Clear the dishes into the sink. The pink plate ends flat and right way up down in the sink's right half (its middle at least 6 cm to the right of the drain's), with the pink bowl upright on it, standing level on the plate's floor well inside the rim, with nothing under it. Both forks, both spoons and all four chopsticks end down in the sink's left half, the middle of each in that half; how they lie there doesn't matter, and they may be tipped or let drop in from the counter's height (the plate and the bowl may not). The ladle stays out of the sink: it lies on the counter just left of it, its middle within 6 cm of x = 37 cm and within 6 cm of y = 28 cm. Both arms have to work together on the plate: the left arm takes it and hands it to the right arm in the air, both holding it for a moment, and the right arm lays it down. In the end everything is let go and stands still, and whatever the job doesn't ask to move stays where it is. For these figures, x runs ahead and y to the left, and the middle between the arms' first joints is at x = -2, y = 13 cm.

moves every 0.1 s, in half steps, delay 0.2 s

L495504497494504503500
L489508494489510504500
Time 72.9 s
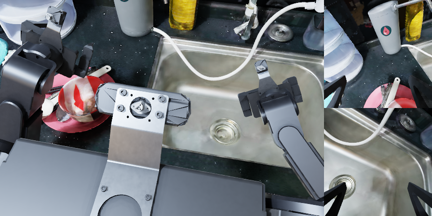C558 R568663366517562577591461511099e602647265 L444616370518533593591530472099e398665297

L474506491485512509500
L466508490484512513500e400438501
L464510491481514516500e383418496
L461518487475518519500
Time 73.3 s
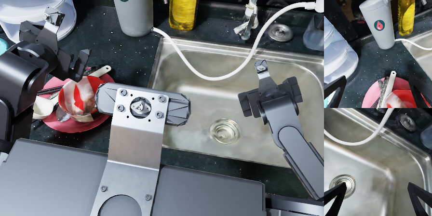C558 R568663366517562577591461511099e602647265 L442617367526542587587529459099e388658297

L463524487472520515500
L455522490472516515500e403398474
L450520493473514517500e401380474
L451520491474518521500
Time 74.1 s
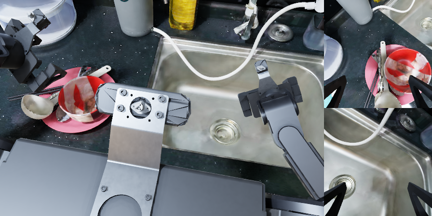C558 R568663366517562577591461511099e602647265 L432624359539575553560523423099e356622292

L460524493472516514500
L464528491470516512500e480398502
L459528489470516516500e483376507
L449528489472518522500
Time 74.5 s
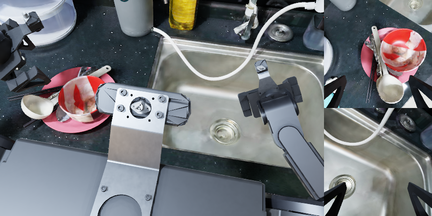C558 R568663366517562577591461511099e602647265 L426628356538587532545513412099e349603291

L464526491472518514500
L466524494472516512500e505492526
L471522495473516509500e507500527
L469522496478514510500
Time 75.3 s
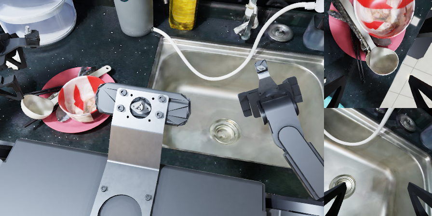C558 R568663366517562577591461511099e602647265 L414636350524597494520489403099e349589298

L479506498489504506500
L485510499491504506500
L485510495489506506500
L485506497491504504500
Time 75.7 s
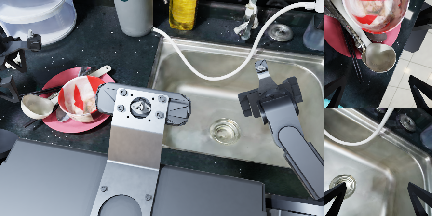C558 R568663366517562577591461511099e602647265 L412637349519597486514484402099e350584301

L488504500494500503500
L492502502
L494500503
L496500503
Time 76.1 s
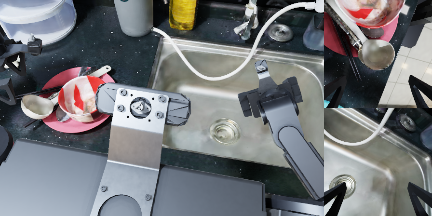C558 R568663366517562577591461511099e602647265 L410638348516597482512480403099e351581303

hold
hold
hold
hold
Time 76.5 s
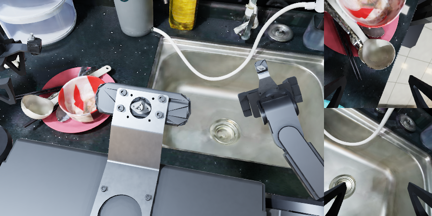C558 R568663366517562577591461511099e602647265 L410638349516597482513480403099e351581303

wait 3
L512504500500498500500
L522510498
L527532491500500500500
L530552484
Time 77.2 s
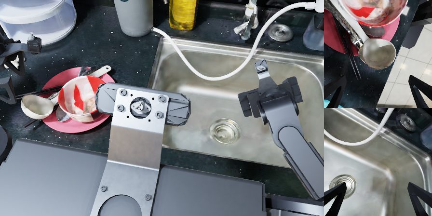C558 R568663366517562577591461511099e602647265 L410639349516597482517480403099e351581303

L528566476496506499500
L524566477496506499500
L520554478
L519546480
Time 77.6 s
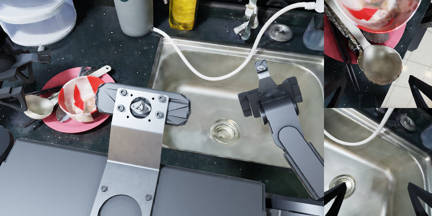C558 R568663366517562577591461511099e602647265 L413649348517597483517481403099e351583305

L516526487500504500494
L514512487498504500494e504496509
L511504492500504500488e503494507
L509498496502504500488
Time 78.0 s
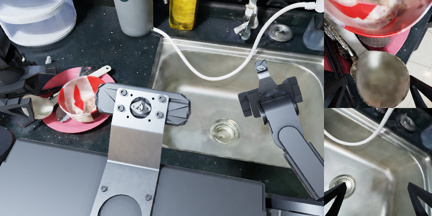C558 R568663366517562577591461511099e602647265 L415655346517597482517479404093e352584307

L507500497502504500488
L509500494500504500488
L506500497500502500488
L506500499500502498488
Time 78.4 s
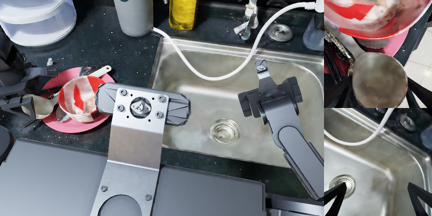C558 R568663366517562577591461511099e602647265 L415655346516597482516479403076e352584307

L504500499500502500494
L504500499500502500494
L502484502500502500494
L500466502500500500504
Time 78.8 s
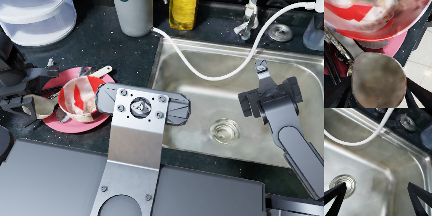C558 R568663366517562577591461511099e602647265 L415655346516597482516479403076e352583308

L502436510
L501412516
L498416521508500498500
L495430517506498499500
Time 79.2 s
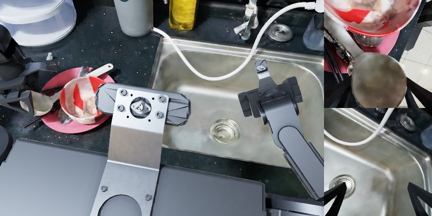C558 R568663366517562577591461511099e602647265 L417645346516596479514477404076e352583307

L496460509
L496482509
L494494503
L494494503
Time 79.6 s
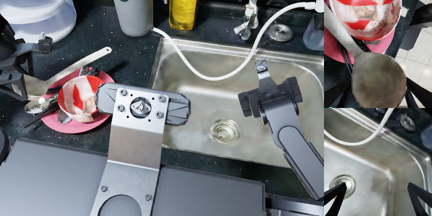C558 R568663366517562577591461511099e602647265 L417637348517597481514478403076e352581306

L494494503
L494494503
L494496503
L496498503
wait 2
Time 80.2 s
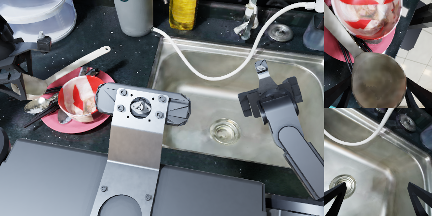C558 R568663366517562577591461511099e602647265 L416637348517597481515479403076e352581306

L521498494502492500500
L542498488502484500500
L565498477506486501500
L576500473506484501500
L572498474504492497500
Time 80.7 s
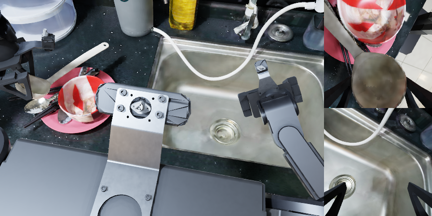C558 R568663366517562577591461511099e602647265 L421636347517597485530480407076e352581307

L570498472504492499500
L573498478506482501500
L586498469508486498500e530502561
L558498475e522492543
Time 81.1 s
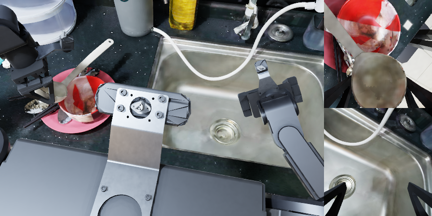C558 R568663366517562577591461511099e602647265 L433636344519598490546483413076e354582312

L550504472502498502500
L558508475500482502500
L585504465504488499500
L584512461504492499500
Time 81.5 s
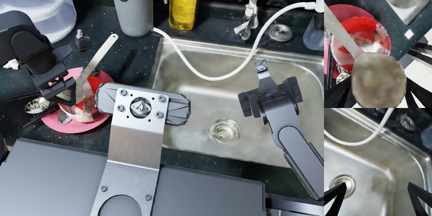C558 R568663366517562577591461511099e602647265 L444636342520598496558485420076e361583323

L578520461502494500500e586504600
L568524462500494500500e591498592
L558532464500498502500
L556546465500500502500
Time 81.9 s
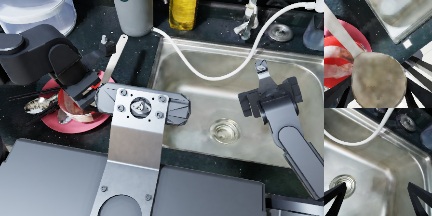C558 R568663366517562577591461511099e602647265 L460638338521598502567487427076e375587340

L550548466498502502500
L540558466496506503500
L528562476
L517564474494502503500
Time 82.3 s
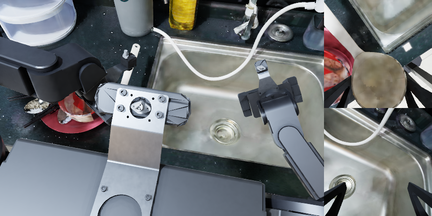C558 R568663366517562577591461511099e602647265 L470645334522597505569489428076e390591352

L513538485
L509532492
L507534497
L505540493
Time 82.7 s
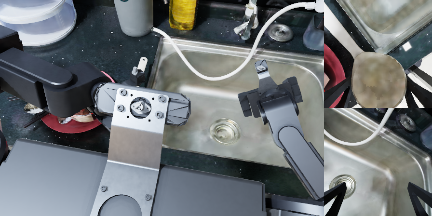C558 R568663366517562577591461511099e602647265 L472653332521598504569488428076e396598354

L507536493
L506526497
L505524495
L504524497
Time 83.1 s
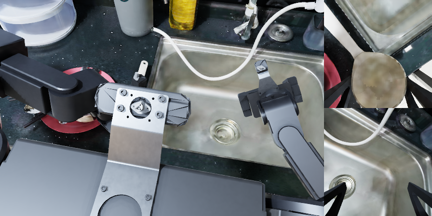C558 R568663366517562577591461511099e602647265 L472658331521598503569488429076e397600354

L503526493
L501526496
L501522496
L501516496498502502515
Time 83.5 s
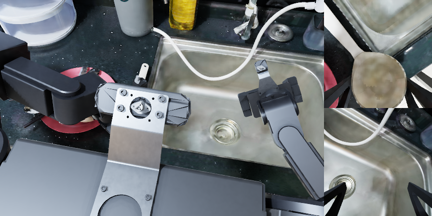C558 R568663366517562577591461511099e602647265 L473660331521598503569488428076e397602354

L502512498498502500515
L502510498498502500512
L500510498
L500510498
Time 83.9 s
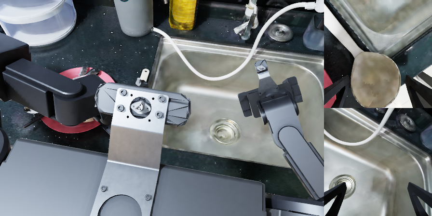C558 R568663366517562577591461511099e602647265 L473661331521598502568487428089e397603354

L502506498
L500504500
hold
hold
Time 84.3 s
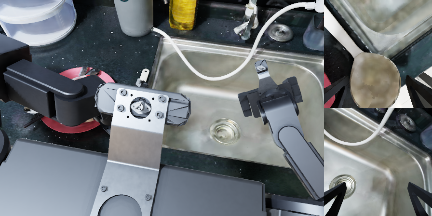C558 R568663366517562577591461511099e602647265 L473662331521598502568487428089e397602354

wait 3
L501480504
L502460508
L499432518506502499500
L499414529509506496500
L490414531513514495494
L477420541517516495494
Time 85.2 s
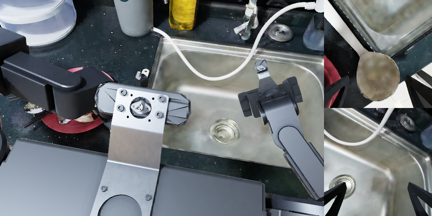C558 R568663366517562577591461511099e602647265 L472654333519598502567489426089e395596354

L460440536520520498488
L451454532524522497488
L435476512524524499488
L431488493521522502488
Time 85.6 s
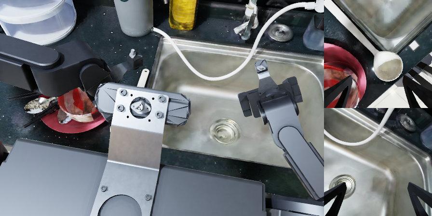C558 R568663366517562577591461511099e602647265 L467642341523597512554498416073e383584347

L452496481511514502491
L466496480510512498490
L470496481512514498494
L461498479506510501500
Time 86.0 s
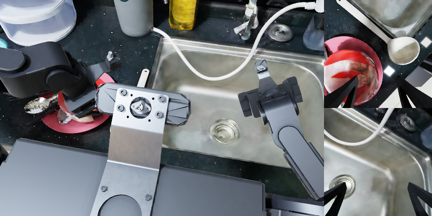C558 R568663366517562577591461511099e602647265 L457641341524595521543509410058e370580335

L474496483506510501500
L484494491506506499500
L488494488504506499500
L486494489506506499500
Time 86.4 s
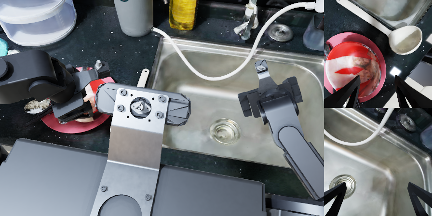C558 R568663366517562577591461511099e602647265 L451642339525594523538513408054e364579328

L488494488506506499500
L485494487504506499500
L488494488506508499500
L490494492506504499500
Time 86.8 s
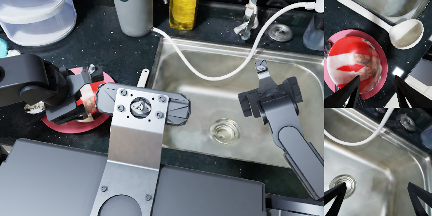C558 R568663366517562577591461511099e602647265 L448642337526593525534516407054e361578324

L496494491
L502492491
L502492491
L503492493
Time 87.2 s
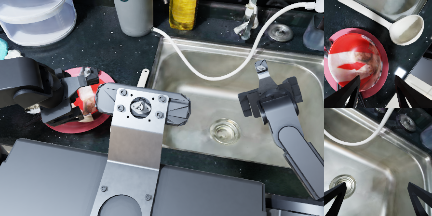C558 R568663366517562577591461511099e602647265 L447642337526593527533518407054e359578321

L503494493
L501494496
L500496498
hold
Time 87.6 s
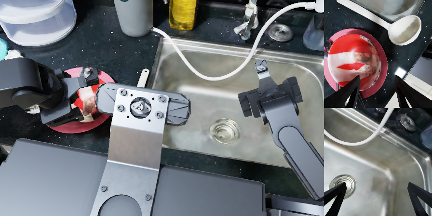C558 R568663366517562577591461511099e602647265 L447642337527593527532518407054e359578321

hold
hold
L506516501
L513530504
L516554501
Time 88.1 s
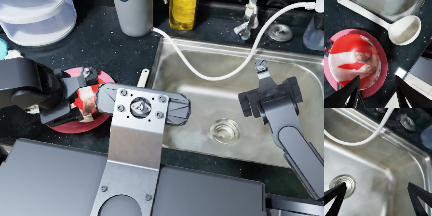C558 R568663366517562577591461511099e602647265 L447642337527592529533519408054e360579322

L520564508
L510560512494498503500
L507548515
L502528512498498502460
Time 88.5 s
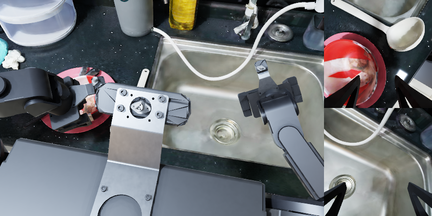C558 R568663366517562577591461511099e602647265 L451650338528592527532518407054e363583327

L499518506498498502460e503516504
L497510505498498502460e500512498
L499506506500498500480
L500504510
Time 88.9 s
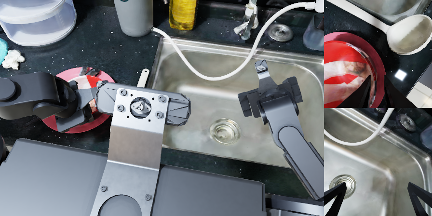C558 R568663366517562577591461511099e602647265 L452653338528592526532517407005e365585330

L500506508
L497506507
L497492505
L496478503
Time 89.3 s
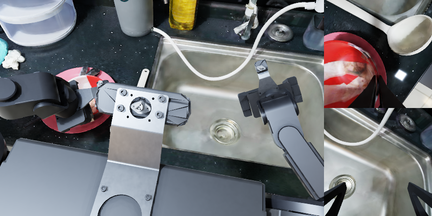C558 R568663366517562577591461511099e602647265 L452653339528592527532517407005e365585329

L500456502
L503440504
L507440503506504497496
L507448497504504497497
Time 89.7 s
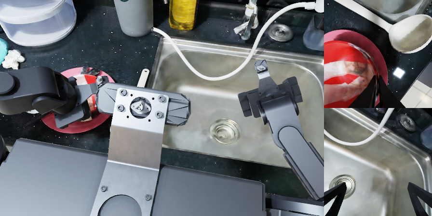C558 R568663366517562577591461511099e602647265 L451649340525593526534516407004e364583328

L506466497
L505480495506502497497
L503490493
L503490493
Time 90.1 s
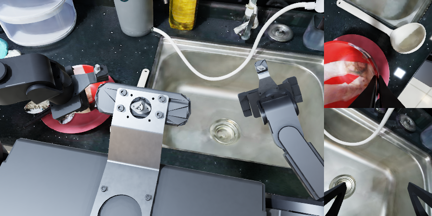C558 R568663366517562577591461511099e602647265 L451643340526593526533517407004e363580327

L503492493
L503492493
L501492496
L500494500
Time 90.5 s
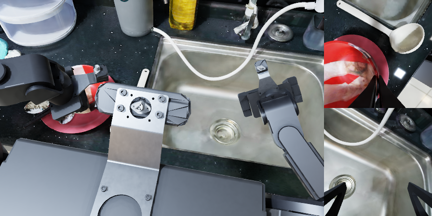C558 R568663366517562577591461511099e602647265 L451643339527593526533517407004e363580327

L500496502
hold
hold
hold
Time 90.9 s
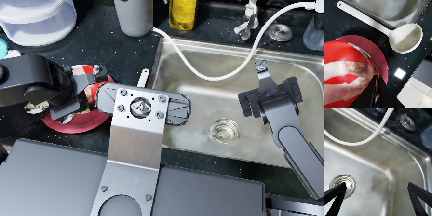C558 R568663366517562577591461511099e602647265 L451642339527593527533517407004e363580327

hold
L509500517500506500497
L517500533500512500497
L523502565500512500497
L530504582500514500497
L519502568
L519502568500504502497
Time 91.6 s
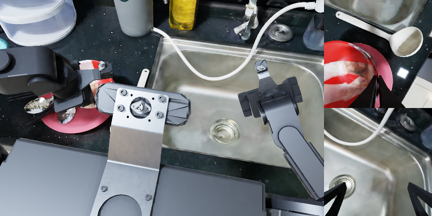C558 R568663366517562577591461511099e602647265 L456642346530593522519517403004e365579329

L525504566498514500497
L528504574502512500497e529510533
L523508579502508500497e529514533
L526520574498512500497
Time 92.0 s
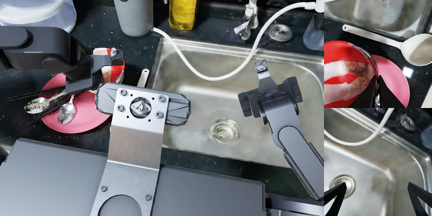C558 R568663366517562577591461511099e602647265 L460641357532592521510518402004e370578335

L524522571498510502497
L521526569498510500497
L516532560498510500497
L513534559498506502497
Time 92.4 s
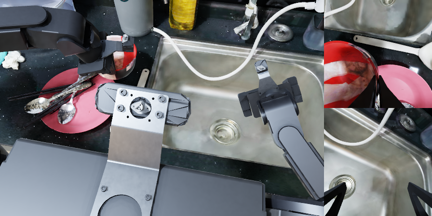C558 R568663366517562577591461511099e602647265 L465644367535592516498518402004e376579341

L507528537
L503532526496500503497
L501536518496504503497
L503538518494502503497e517524515
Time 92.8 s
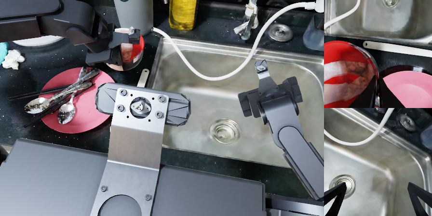C558 R568663366517562577591461511099e602647265 L468646376536592516494520402004e380580345

L503534516496502503497e515522513
L505526515
L504516511
L504516509
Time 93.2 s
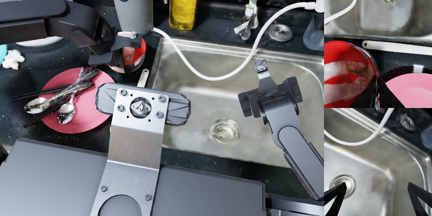C558 R568663366517562577591461511099e602647265 L468651378535593514491519402004e382583347

L503522506
L503526506496502501497
L503524504
L501518506498498502537
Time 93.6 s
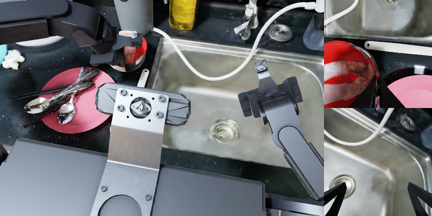C558 R568663366517562577591461511099e602647265 L469653379536592514489519402004e383583347

L498516502496498503537
L500516498496500501528
L500514498496500501508
L500514498
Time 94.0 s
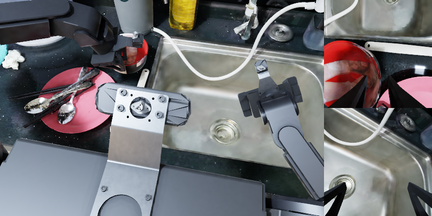C558 R568663366517562577591461511099e602647265 L469653380536592514489519402039e384584348

L500512498
L500510498
L498506498
L498504498
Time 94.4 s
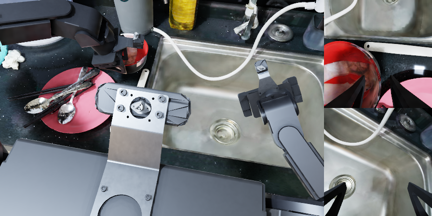C558 R568663366517562577591461511099e602647265 L469654380536592514490519402039e384584348

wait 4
L493484493502500500500
L484468489506500499500
L470456469513500495500
L457448457523500494500
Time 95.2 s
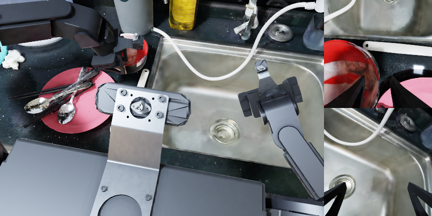C558 R568663366517562577591461511099e602647265 L468654378535593513489518402039e381584346

L474460462515504493500
L483470452517506493496
L478476449525504491500
L466480429522504490500
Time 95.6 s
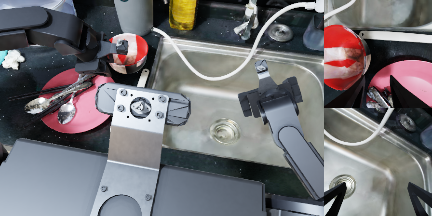C558 R568663366517562577591461511099e602647265 L461649374536590525491531405038e372582337

L461490426521504492500
L470488426525506491500
L467490425523506492500
L465494421521504492495e449506414
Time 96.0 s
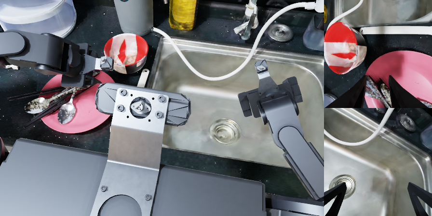C558 R568663366517562577591461511099e602647265 L454647364541581541492548413035e362583325

L465496421523504492495e455500413
L467492423520504490500
L466490427521502492500
L463500422519502494500
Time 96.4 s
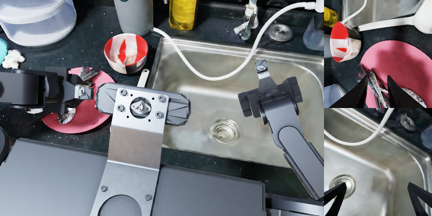C558 R568663366517562577591461511099e602647265 L446646352547570554493564424030e354583310

L464504419517502493500
L463508424517500493500
L464518428513500493500
L473522442507500497500
